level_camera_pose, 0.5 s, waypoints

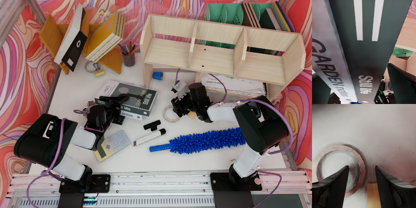R 100 826 468, -56 62 55, 70 0 72, 48. L -158 773 447, 25 36 90, 10 -93 35, 90. Camera 849, -1 86 50, 100 1 0
R525706367444562555570500572048 L460693362525536590510407535090

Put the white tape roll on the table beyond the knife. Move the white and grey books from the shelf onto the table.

R528696362444563553569501572070 L461697362521560577516420558093
